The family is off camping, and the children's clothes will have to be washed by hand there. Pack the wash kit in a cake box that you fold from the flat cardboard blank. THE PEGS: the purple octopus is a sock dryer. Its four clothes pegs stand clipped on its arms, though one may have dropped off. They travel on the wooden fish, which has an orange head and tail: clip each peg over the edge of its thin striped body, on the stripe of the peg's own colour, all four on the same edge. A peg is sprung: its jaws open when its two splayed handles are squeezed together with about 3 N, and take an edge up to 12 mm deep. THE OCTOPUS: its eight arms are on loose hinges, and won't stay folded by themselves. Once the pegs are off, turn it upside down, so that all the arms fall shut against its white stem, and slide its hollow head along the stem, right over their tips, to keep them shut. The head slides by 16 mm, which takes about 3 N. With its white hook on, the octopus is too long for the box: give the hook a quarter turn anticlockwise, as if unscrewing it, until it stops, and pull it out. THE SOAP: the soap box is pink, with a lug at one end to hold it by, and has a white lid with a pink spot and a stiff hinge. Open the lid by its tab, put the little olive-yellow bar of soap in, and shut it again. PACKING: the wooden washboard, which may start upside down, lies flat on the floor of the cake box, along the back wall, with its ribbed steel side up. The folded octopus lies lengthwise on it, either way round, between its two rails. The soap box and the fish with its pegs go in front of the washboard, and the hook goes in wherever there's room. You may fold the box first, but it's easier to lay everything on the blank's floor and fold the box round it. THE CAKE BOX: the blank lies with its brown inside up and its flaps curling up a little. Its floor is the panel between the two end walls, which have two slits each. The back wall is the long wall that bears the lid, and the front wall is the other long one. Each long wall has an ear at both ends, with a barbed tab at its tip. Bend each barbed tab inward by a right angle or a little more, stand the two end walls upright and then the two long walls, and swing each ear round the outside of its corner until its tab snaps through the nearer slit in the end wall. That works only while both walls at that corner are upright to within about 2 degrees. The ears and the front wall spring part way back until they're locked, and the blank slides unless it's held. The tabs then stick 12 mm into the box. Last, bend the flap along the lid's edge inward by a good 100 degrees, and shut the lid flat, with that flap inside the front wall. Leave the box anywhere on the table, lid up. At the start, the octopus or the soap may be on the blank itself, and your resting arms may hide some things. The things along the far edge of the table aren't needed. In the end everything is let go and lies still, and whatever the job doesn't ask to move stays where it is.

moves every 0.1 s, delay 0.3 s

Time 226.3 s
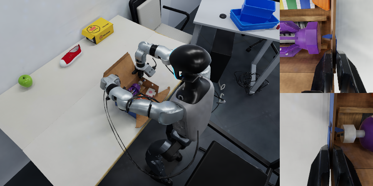C554 R501730444502600499440500420005e534673430 L469730398504600497440499420005e483673365

R502501500
hold
hold
hold
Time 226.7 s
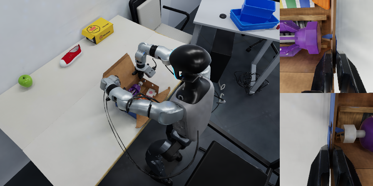C554 R501731444502600498441500419005e534673430 L469731398504600497440500420005e483674365

hold
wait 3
R501501500500500500517 L500501500500500501517
R501501500500500500517 L500501500500500501517
R499501499499500501511 L500499500500500500510
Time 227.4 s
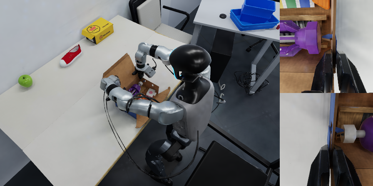C554 R501731444502600498441500419005e534673430 L469731398504600497440500420005e483674365

R498500499 L499498500
L499498500
L501498502
L501498502
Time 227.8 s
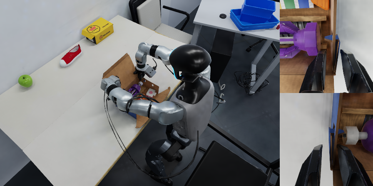C554 R502731444503600499441501419022e534673431 L469732398503600496440498420021e483674365

R505483497503501507500 L504479499503501504500
R511466493506501514500 L508459496506501508500
R520466475495500514500 L511467498505501506500
R526474470487499511500 L506486499501500504500
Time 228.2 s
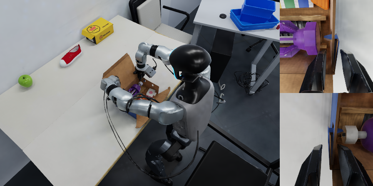C554 R502731445501600499441500419022e537672433 L468731398502600496440498420021e483673364

R525484474480499508500 L501498500
R523489475476499507500 L500499502
R520491475475500507507 L500499502
R519491476476501507507 L500499502
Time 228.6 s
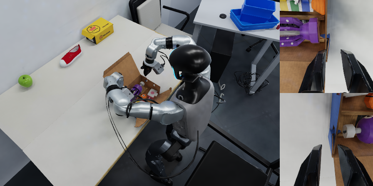C554 R511721443488599495438489422023e558665447 L470722396496600500439498421022e480667356

R517492475477502508500 L500499502
R515492473477502509500e526511501
R512492472477504509500e526511500
R508490472478505510500
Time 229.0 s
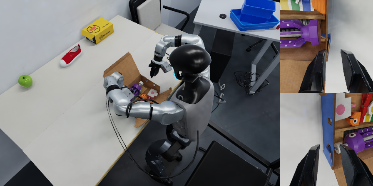C554 R520720437481593469436464432029e569666449 L470722397496600501440498420022e480667356

R506490473479506511500
R507493473480507511500
R506496475482509511500
R505496476483510511500
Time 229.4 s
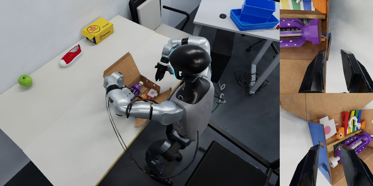C554 R526719428470580447436443449030e579669448 L470721397496600501440498420022e480667356

R504497477484512511500
R504498478484513510500
R503501477486515510500
R503503477487516510500
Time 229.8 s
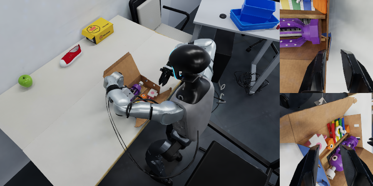C554 R529719420455562436438427473030e587670446 L470721397496600501440498420022e480667356

R503508476488517509500
R503511476490518508500
R502514477492518506500
R501514478494516505500
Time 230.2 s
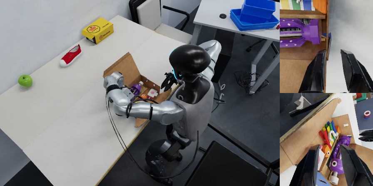C554 R531721412436545437443418498030e593670444 L470721397496600501440498420022e480667356

R500513481496514504500
R501508488498508503500
R501506490498507502500
R502505489497506502500
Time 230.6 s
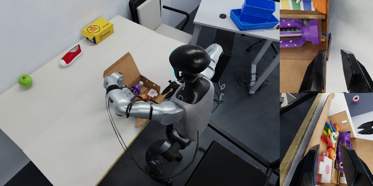C554 R531727405421535449451415517030e596675443 L470721397496600501440498420022e480667356

R503506487496506501500
R503504489497505501500e508514492
R503504489497505501500e508514492
R501502490497505502500
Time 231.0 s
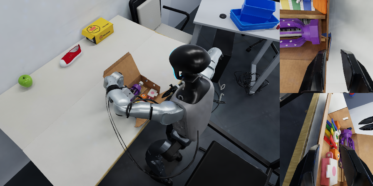C554 R531730403416533457455414523030e597681441 L470721397496600501440498420022e480667356

R500502491498504503500
R502502491498504501500
R503501492
R503499493
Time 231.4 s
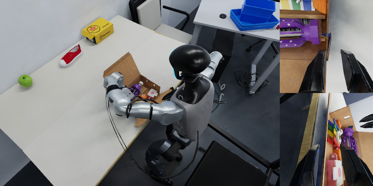C554 R531732401413530462458413527030e598685439 L470721397496600501440498420022e480667356

R502497493497499500500
R503497492496499500500
R503497492496499500500
R502498493497500500500
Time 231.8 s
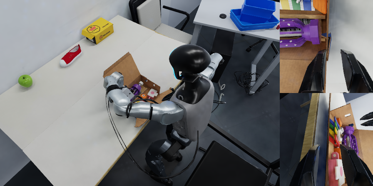C554 R531733400411530465459413527030e599687438 L470721397496600501440498420022e480667356

R502498494
R501498496
R501499499
hold
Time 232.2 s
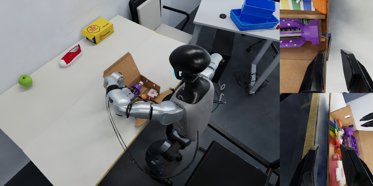C554 R532733399411530464459414529030e599688438 L470721397496600501440498420022e480667356

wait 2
R495500493500502500500 L502502490499493495500
R490500487500503500500 L505504479498487491500
R485503489500504500500 L509505474497482487500
R484506495501504499500 L511506474497482487500
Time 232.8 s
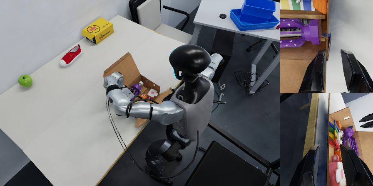C554 R532733398411529464460414530030e599688438 L470721396496600501441498420022e480667355

R484510504 L511505477497481487500
R484513512 L511504477497481487500
R488510512 L512504479497481487500
R492506507 L512504480498481487500
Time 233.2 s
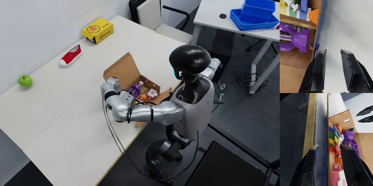C554 R527734394410528467461414533030e598694436 L472723388509600498459502409022e480667348

R496502503500500500471 L512503481498481488500
R496500502500500501471 L512503482498480488500
R497500502500500501485 L512503483498480488500
R498501501 L512502485499480488500
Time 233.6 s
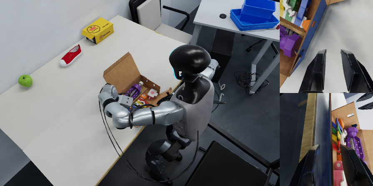C554 R524737397410530468460414532030e596696436 L475724381522598499480503402022e480668342

R498501501 L512502486499480488500
R498501501 L512502486499480488500
R496498502495500493499 L508502491499487491500
R495495504490500487499 L505501497500494495500
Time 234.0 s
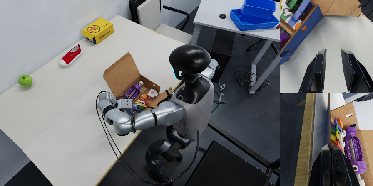C554 R524736397410528468461414532003e596696436 L478725374536593504507502400022e482667334

R495493505487500483499 L502501500
R495493505486501483499 L502501499
R495494506486501482499 L502501499
R495495506486501482499 L502501499
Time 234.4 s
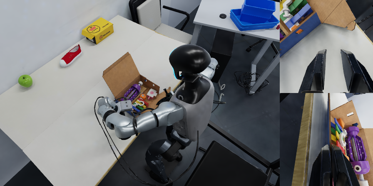C554 R522735398412534465454420538003e595694438 L480725371542590509521500402022e483667331

R495495506485501482499e497493505
R495496507486501482499e496495504
R494497508485501481499
R494497508485501481499
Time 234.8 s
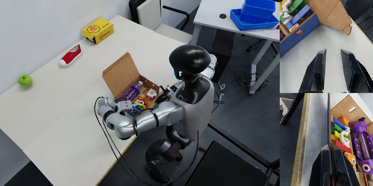C554 R520733399419543460441435549003e593691441 L481725371543590509521500402022e483667331

R494499508486501481499
R494499508486502481499
R495501508487502482499
R496501508488502483499
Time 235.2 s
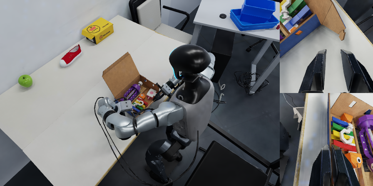C554 R517730402430552450429461559003e590689443 L481725371543590509521500402022e483667331

R497502507490501486499
R497502507490501486499
R497503507490501486499
R497503507491501487499
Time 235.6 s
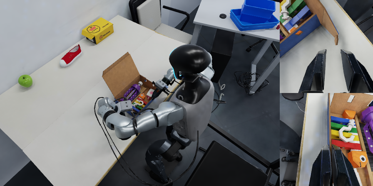C554 R515730403439555443425481563003e586688444 L481725371543590509521500402022e483667331

R499503505495501491499
R501503504498501495499
R502503503499501497499
R502503503500501497499
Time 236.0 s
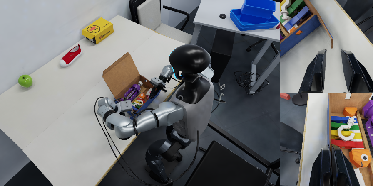C554 R513729405447555436423500564003e581689445 L481725371543590509521500402022e483667331

R502503503500501497498
R502503503500501497498
R501503502
R501503502
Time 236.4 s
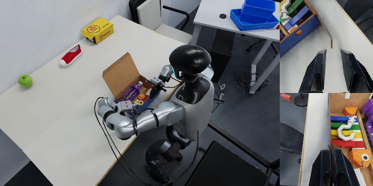C554 R513729405448555435423502564003e581689445 L481725371543590509521500402022e483667331

R501503502
R501502502
R501502502
R501502502
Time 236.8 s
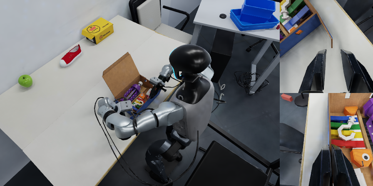C554 R513729405448555435423504564003e581689445 L481725371543590509521500402022e483667331

R501502502
R501502501
R501502501
R501502501
R501502501
R501502501
R501502501
R501502501
hold
R501502501 L501508501499496499500
R501502501 L501516502498493498500
L503518502498495498500
L504516502
L503511501
L502508500
L501504500499500501478
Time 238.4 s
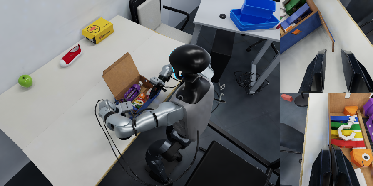C554 R513729405448555435423504564003e581689445 L482730372545589510527498404022e483669332

L501502499499501501478
L500501499499501500492
hold
hold
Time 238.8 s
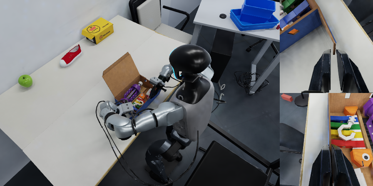C554 R513729405448555435423504564003e581689445 L482732372545589511528498404009e482670332

hold
L500501501500508502498
L500501502500516503498
L498501502500520505498
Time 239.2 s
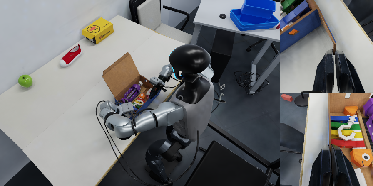C554 R513729405448555435423504564003e581689445 L483732372545589510528497404003e482670332

L498501502500521505498
L499501502501521505498
L499501502501522505498
L499501503501522505498
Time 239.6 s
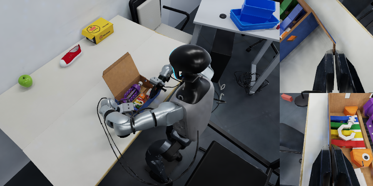C554 R513729405448555435423504564003e581689445 L482732372543590502510498401003e481670335

L499501503501522505498
L499501503502521504498
L499501503502521504498
L499501503502521504498
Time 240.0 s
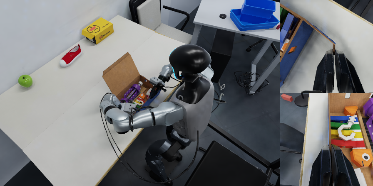C554 R513729405448555435423504564003e581689445 L482732373538592493486498401002e481671339

L499501503502521504498
L499501503503521504498
L499501503503521504498
L499501503503521504498
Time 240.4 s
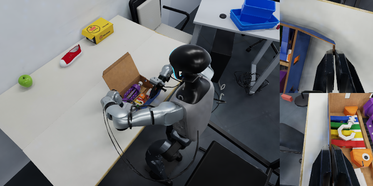C554 R513729405448555435423504564003e581689445 L482732374530594485457499409002e480672343

L499501502503522503498
L499501502503522503498
L499501501503522503498
L499500501503521503498
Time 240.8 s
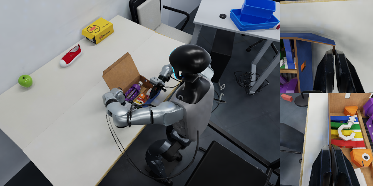C554 R513729405448555435423504564003e581689445 L482732375521596483435501424002e480672346

L499500500503521503498
L498501501503521503498
L498501502502522502498
L497501503501522502498
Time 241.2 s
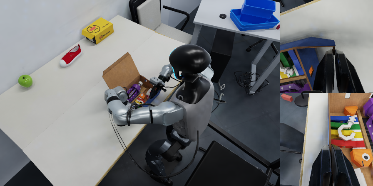C554 R513729405448555435423504564003e581689445 L482732376514597482418502443002e480673348

L497501503500521501498
L497501502500513501498
L497501499500505500498
L498501498500501500514
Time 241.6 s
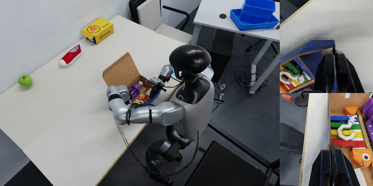C554 R513729405448555435423504564003e581689445 L483732377508598482405502469002e480675350

L498501498499500500512
L499500499499500501508
hold
hold
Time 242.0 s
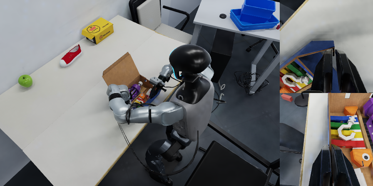C554 R513729405448555435423504564003e581689445 L482733378506598482403502476009e480677352

L499498501
hold
hold
hold
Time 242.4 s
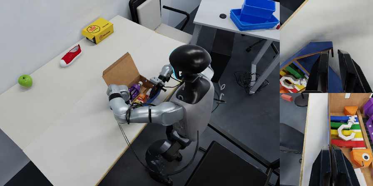C554 R513729405448555435423504564003e581689445 L482733377506598481403501476013e480677352

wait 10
L500486500
L500472500
L502473498
L505482496499500497500
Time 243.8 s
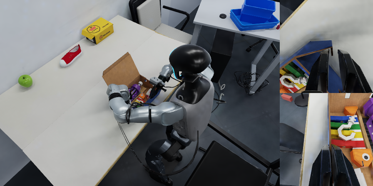C554 R513729405448555435423504564003e581689445 L482732378505598481403500476013e480675352

L505493497500492498506
L505498499501485501506
L505502501501479502508
L505503502501478502506
